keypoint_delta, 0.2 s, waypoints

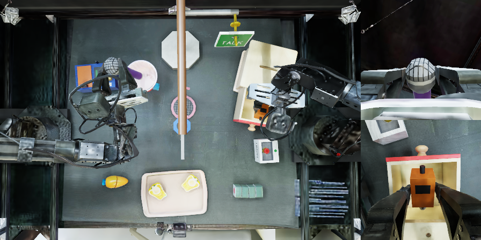R 251 747 62, -8 94 -34, -98 -1 20, 31. L -165 590 157, -16 9 98, 94 -28 18, 37. Camera 861, 0 100 4, 100 0 0

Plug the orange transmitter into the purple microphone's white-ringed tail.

R498482500461501506523500493 L500500500464511494533490506
